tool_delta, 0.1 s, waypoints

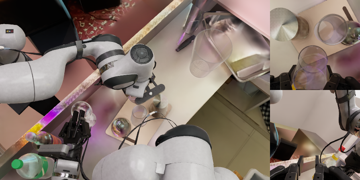R -204 925 223, 11 9 99, 85 -53 -5, 29. L 13 1054 358, -2 100 0, -86 -1 -51, 65. Camera 1213, 0 95 32, 100 0 0

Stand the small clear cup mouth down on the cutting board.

R496497497500496519499 L508493509504502500499
